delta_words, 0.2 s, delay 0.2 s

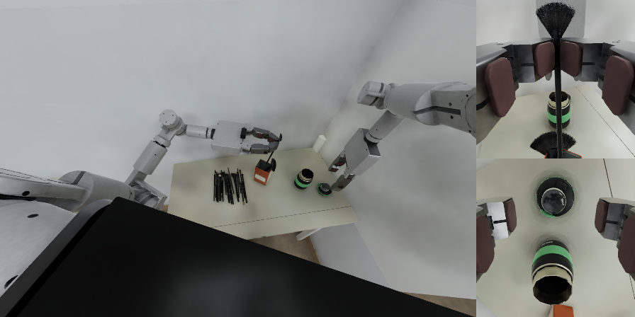R 487 702 396, 0 100 -1, -29 -1 -96, 101. L 171 504 462, 99 7 -14, -14 4 -99, 15. Base. Head 18 53. Camera 833, -1 80 60, 100 1 0

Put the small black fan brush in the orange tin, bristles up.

R right 0 tipaway 0 L right 2 down 44 away 6 tipaway 0 close 1 B500500500
